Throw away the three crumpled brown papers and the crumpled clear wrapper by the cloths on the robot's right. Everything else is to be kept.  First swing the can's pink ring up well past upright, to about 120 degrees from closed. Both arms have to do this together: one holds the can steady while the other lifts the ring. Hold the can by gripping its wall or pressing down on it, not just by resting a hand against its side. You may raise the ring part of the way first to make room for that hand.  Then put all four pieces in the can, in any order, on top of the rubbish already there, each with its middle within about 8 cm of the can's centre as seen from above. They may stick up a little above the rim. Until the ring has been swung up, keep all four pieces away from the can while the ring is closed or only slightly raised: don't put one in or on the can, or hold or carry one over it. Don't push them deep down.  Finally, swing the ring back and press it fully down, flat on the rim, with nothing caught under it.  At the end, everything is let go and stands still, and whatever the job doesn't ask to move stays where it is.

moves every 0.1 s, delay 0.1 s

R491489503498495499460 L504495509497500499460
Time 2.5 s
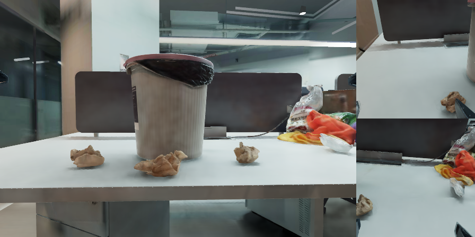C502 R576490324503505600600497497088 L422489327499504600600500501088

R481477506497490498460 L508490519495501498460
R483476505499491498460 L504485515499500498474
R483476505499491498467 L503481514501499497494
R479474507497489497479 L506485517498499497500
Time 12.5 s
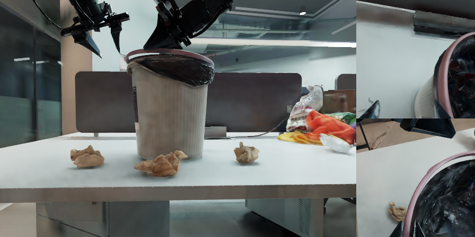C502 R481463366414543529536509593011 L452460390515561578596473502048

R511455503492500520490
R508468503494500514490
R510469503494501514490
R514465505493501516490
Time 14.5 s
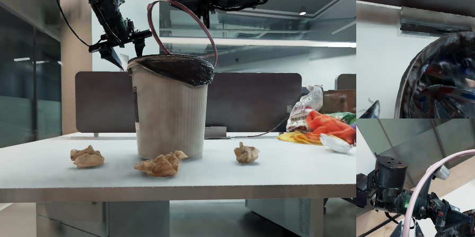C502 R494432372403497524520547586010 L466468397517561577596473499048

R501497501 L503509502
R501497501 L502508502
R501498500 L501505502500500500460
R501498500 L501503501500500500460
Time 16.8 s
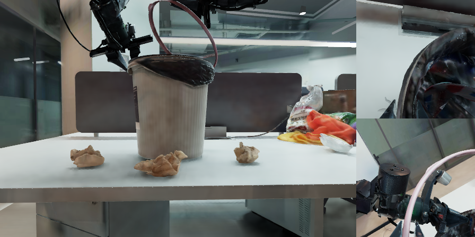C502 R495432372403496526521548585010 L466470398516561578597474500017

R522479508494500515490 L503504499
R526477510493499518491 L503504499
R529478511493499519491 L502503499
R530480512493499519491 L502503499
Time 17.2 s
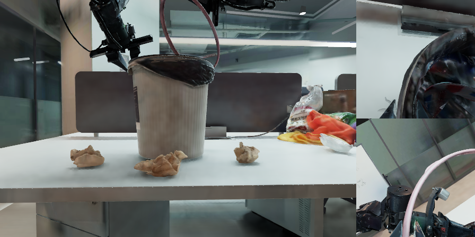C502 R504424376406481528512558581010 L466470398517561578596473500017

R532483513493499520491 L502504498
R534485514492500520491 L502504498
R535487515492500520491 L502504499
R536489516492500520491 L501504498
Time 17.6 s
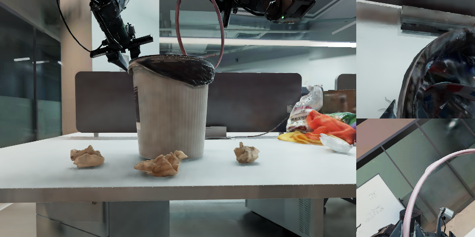C502 R516417381413461531497566575010 L466470398517561578596473500017

R538493517491500521491 L501504498
R539496518491501521491 L501504498
R539499518491501521491 L501504498
R539502519491501521491 L501504498
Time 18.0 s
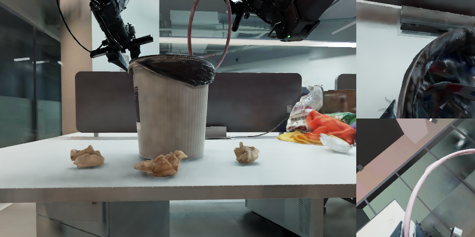C502 R529415386425445535481570568010 L466470398517561578596473500017

R539505520491501521491 L501503498
R539508520490501521491 L501503498
R539512520490501521491 L501503498
R538514520490501521491 L501503498
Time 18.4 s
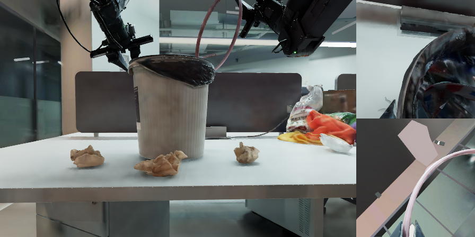C502 R543415391440432542464570562010 L466470398517560578596473500017

R526512515493501515491 L501503498
R521513513493501513491 L501503498
R521514513493501512491 L501503498
R521514514493501512491 L501503499
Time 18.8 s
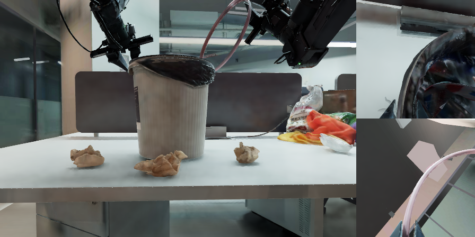C502 R552418395452426547452567557010 L466470398517560578596473500017

R517513512494501510491 L500503499
R514512511495501509491 L501503498
R512512510495501508491 L501503498
R511512509495501507491 L500503499
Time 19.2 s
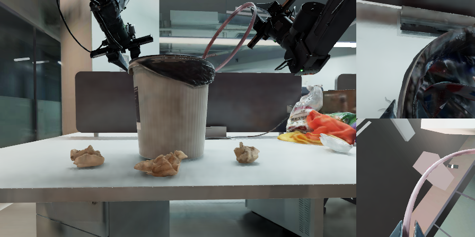C502 R557421397460423550445564554010 L466470398517560578596473500017

R510511509495502506491 L501503499
R509511509495501506491 L500503498
R509511509495501506491 L500503498
R510512510495501506491 L500503499
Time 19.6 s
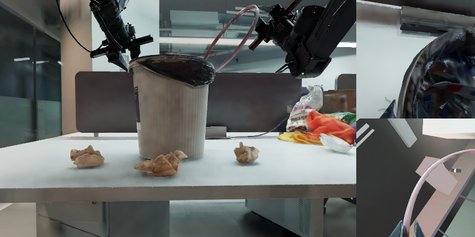C502 R559422398464422551442562553010 L466470398517560578596473500017

R508510509496501505491 L500503499
R505509508497501504491 L501503498
R503507506497501502491 L501503498
R503507506497501502491 L500503499
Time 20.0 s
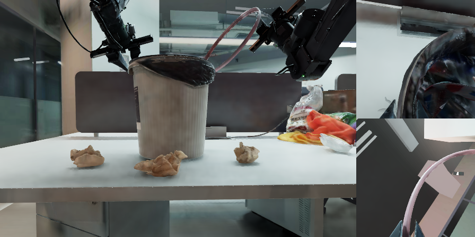C502 R561423399467422553440561552010 L466470398517560578596473500017

R502506506497501501491 L501503499
R502506506497501501491 L501503498
R502507506497501501491 L500503498
R502506506497501501491 L501503499
R502506506497501501491 L501503499
R501507506497501501491 L501503498
R501507506497501501491 L501503498
R502506506497501501491 L500503499
R502506506497501501491 L501503499
R502507506497501501525 L500502499
R501507506497501501525 L500500500500500500490
R500507505498501501518 L500500500500500500540
R497507504 L499500501500500500540
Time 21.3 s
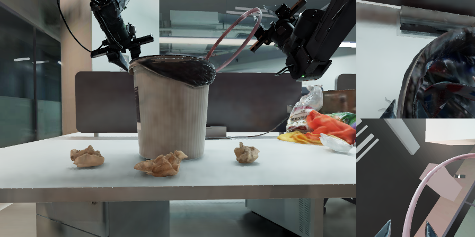C502 R562423399470421554439559553032 L467471398518560578596473499020

R498507504 L498499501501499500531
R497507503498499498500 L494495504502497501511
R497508503498499498500 L494493505503497501500
R496508504498499498500 L494492506504497501500
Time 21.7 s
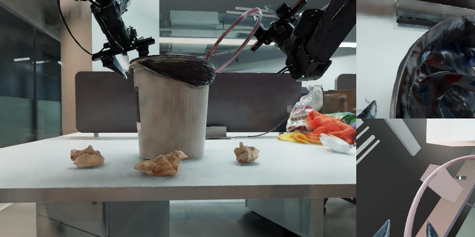C502 R563423399470421554439559553033 L468473396520563575596472498055

R496508503498499498500 L493492506504497501500
R505512505494501491500 L493491506504497501500
R515517506491503485500 L493491506504497501500
R518523503489504480540 L490477505503498501500
R514527500488504479540 L487462504503498501500
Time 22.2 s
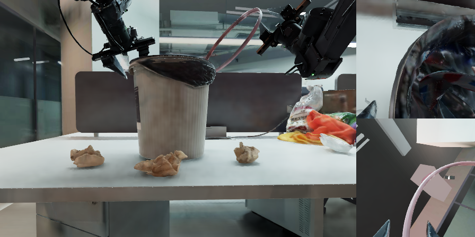C502 R567426400465428559447568551040 L468472396520563575596472498055

R506533497488503479540 L488465489503503502532
R502537495488503479522 L490480475502507505532
R503538494488503478509 L493492467501511506519
R505538494488504478500 L495492467503512505500
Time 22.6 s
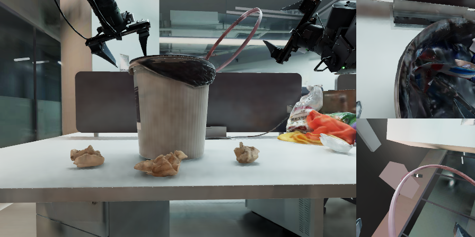C502 R572436398453447571468585543087 L467465390524564573596474491085

R507538495488504478500 L496493467504512505500
R507539496488503479500 L496493469505512505500
R510539496488503479500 L498496470506513505500
R512538497488503479500 L500499470506513505500
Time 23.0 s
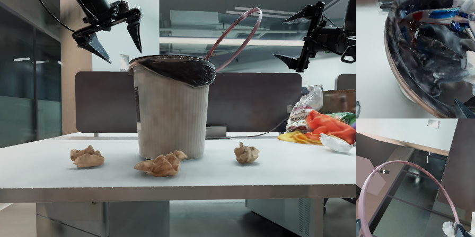C502 R576447396448470580493595531087 L466466375533566567594479474086

R513537498488503479500 L502504473505514506500
R514538498488503479500 L503508475505514506500
R515538499487502479500 L505514479505514505500
R516537499488502479500 L506517483505514505500
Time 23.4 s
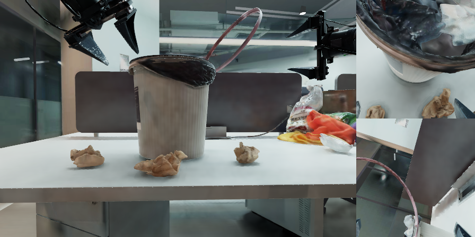C502 R583458395449495586519597517087 L468472361542568560588484456086

R516535498488502480500 L507519487505513505500
R516535497488502480500 L508521489505513504500
R517534497488503480500 L508522491506513504500
R517534497489503480500 L508522492506513504500
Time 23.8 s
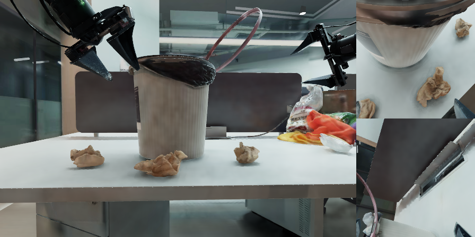C502 R590469395455520587543590501087 L472483353549571550579487440086

R517534497489502480500 L509522492506513504500
R517535498488502480500 L510522492506512504500
R518537498487502481500 L509523492505512504500
R518537497487503482500 L509524492505513504500
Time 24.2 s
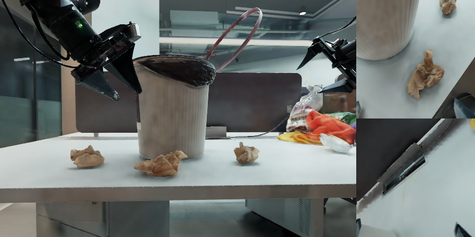C502 R598479395469541586564575487087 L475495346554573542568491427086

R518536497488503482500 L509526492505513504500
R517535498488502482500 L510526492505513504500
R517535498488502482500 L510524493505512504500
R516535498488502482500 L509522495505511503500
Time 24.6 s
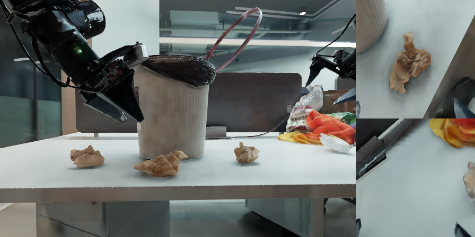C502 R606490394487559580579555472087 L479507340557576532554495416086

R517535498488503482500 L505511500504507502500
R518534498488503482500 L501500506504502500500
R510524498492501489500 L500495509504500499500
R508521498492500490500 L500495509504499500500
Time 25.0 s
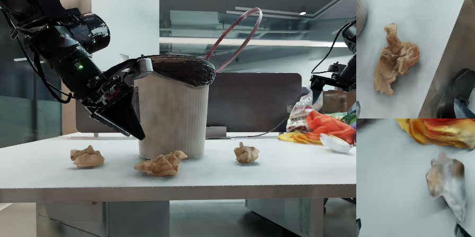C502 R614500393506570571587531462087 L481512337558577527547496412086

R508521499493501490500 L499495508504499500500
R510524498492502490500 L498496508504499500500
R504519498494500494500 L498496509504499500500
R502515499495499496500 L498495509504499500500
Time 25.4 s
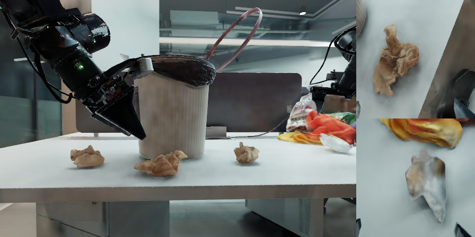C502 R618505393518574565589516457087 L481512337558576527546496412086

R502514500496499496500 L498495508504498500500
R502516499495500496500 L498495508503498500500
R502516499495500496500 L498495509503498500500
R502514500496500496500 L498495509504499500500
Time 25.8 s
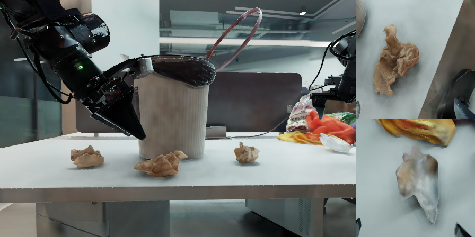C502 R620508393524575562589508456087 L481512337558576527546496411086

R502513500496499497500 L498495509504499500500
R502513500496499497500 L499495509503499500500
R500511500497499498500 L499495508503498500500
R498510500 L498495508503498500500
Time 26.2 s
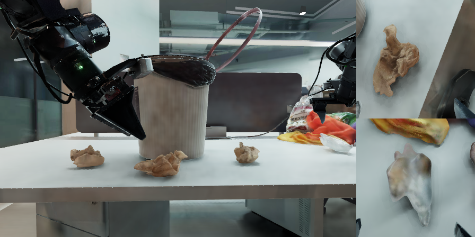C502 R622510393529575559589501455087 L481512337558576527546496411086

R497508500 L498496508503499500500
R496507500 L498496508504499500500
R496507500 L498495508503499500500
R496508500 L498495508503498500500
R496508500 L498495508503498500500
R496507500 L498495508503498500500
R496508500 L498495508504499500500
R496508500 L498495509504499500500
R496508500 L498495509503499500500
R497508500 L498495508503498500500
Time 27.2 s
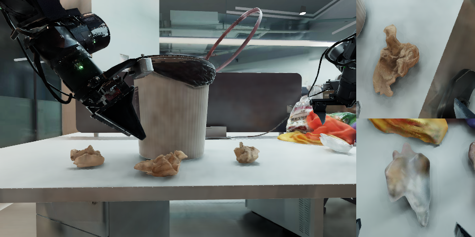C502 R622510393530575559589500455087 L481512337558576527546496411086

R497508500 L499495508503498500500
R496508500 L498495508503498500500
R496507500 L498495508504499500500
R497507500 L498495508504499500500
R500514507 L501502515504502500500
R504521515 L503509521505506501500
R506528519 L507513525506508500500
R507529519 L510513525506508500500
R507527519 L513513522506505499500
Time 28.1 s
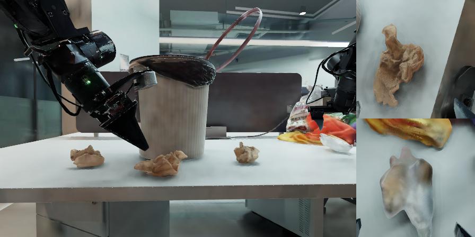C502 R624516398530576558589499455087 L483518341560577523539497408086

R506525518 L513512519505503499500
R501518511 L509505514505501499500
R500517509 L509503513505500499500
R500517510 L509504514504499500500
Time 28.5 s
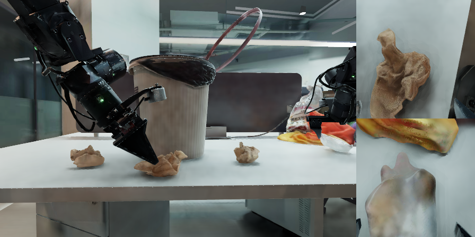C502 R627523404531575558589499454087 L487524344561576521535498406086

R501519509 L509506513503499500500
R499517505499498502500 L505502513504498500500
R499514505 L504501513504498500500
R499513505 L503501513504498500500
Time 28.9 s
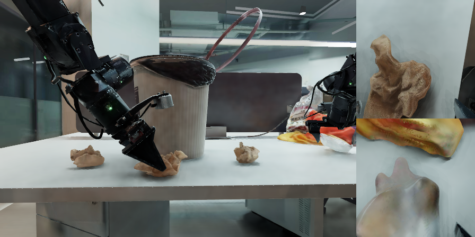C502 R629526407531575558589499454087 L491527345562576520534498406086

R498513505499498502500 L503502512504498500500
R498514504499498502500 L503501513504498500500
R498513504499498502500 L504501513504498500500
R498514503498498503500 L503500512504498500500
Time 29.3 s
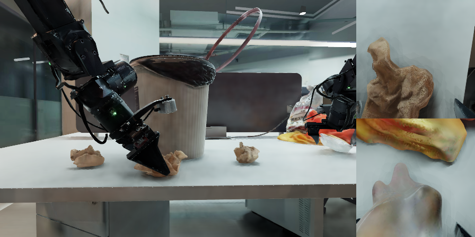C502 R630528409531575559589499455087 L492529345562576520534498406086

R497511502499498503460 L501498511504498500460
R496510499498498503460 L500496511504498501460
R496509499498498502460 L499496511504498501460
R495509498498498502460 L499497510503498501460
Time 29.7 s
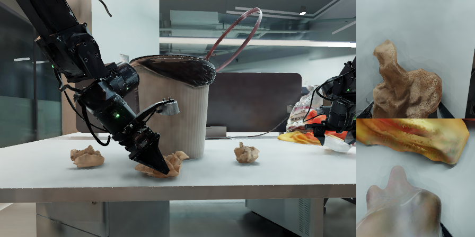C502 R630529410531575559589499455056 L493529346562576521534499406048

R495510498499498502460 L498498509503498500460
R495510498499499502460 L498497509503498500460
R495509498498499502490 L498497509503498500460
R495509497498498502490 L498497509503498500490
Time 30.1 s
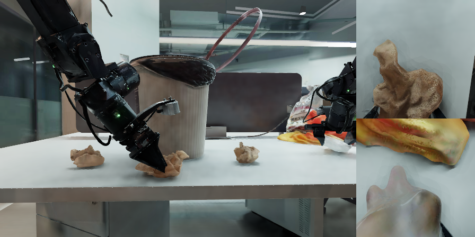C502 R630529411531575559589499455056 L493529346562576521534499406042

R495509497498498502490 L498497509503498500490
R495509498498498503490 L498497509503498500490
R495509498498498503490 L498497509503498500490
R495509497498498503490 L498497509503498500490
R495509498498498502490 L498498508503498501490
R495509498498498502490 L499498505
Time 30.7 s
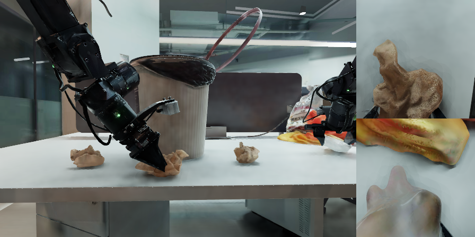C502 R630529410531575559589499455056 L493529347562575523535500406042

R495509498498499503490 L500498503
R495509498498499503490 L500498502
R495509498498498502490 L500498502
R495509498498498502490 L501498502
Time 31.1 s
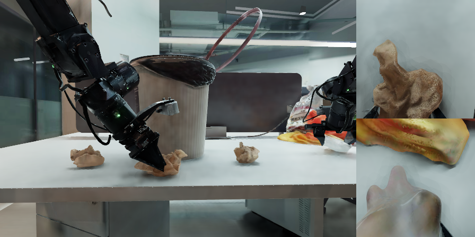C502 R630529410531575559589499455056 L493529348561576524535501406042

R495509498498498502490 L501498502
R495509498499499502490 L500498502
R495509498499499502490 L501498502
R496509498498498502490 L501498502
R495509498498498502490 L500498502
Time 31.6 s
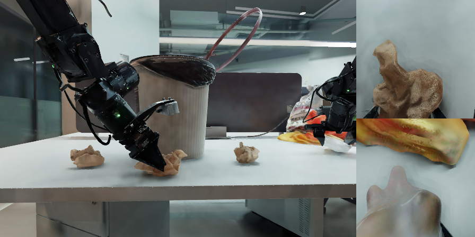C502 R630529410531575559589499455056 L493529348561576524535501406042

R495509497498498503490 L500498502
R498493498499496503490 L500483499501497499490
R500478498500493503490 L500468496501494499490
R493465493501490502490 L498451493502490498490
R484456490503488502490 L495445490501488498490
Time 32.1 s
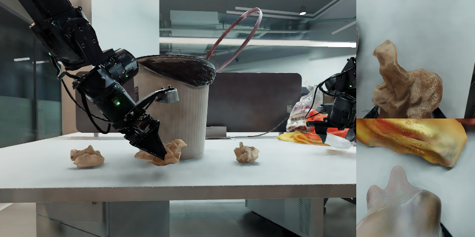C502 R631525409528575560591500458056 L493521347561574528540502408042

R477469488502489502490 L492450492501488499490
R475487488500491503490 L491459494500489500490
R475497488499493503490 L491463495499490500490
R481498493500495502490 L494475497499494500490
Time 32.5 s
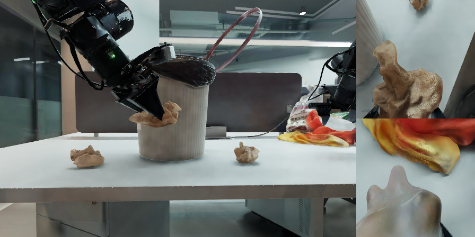C502 R626512405522574564594501466055 L491503345558572538552503415042

R481493494501495502490 L494474497500494499490
R479493492501494502490 L493470496500492500490
R477492489501493502490 L493460496502491499490
R481495493501494502490 L495471498502494499490
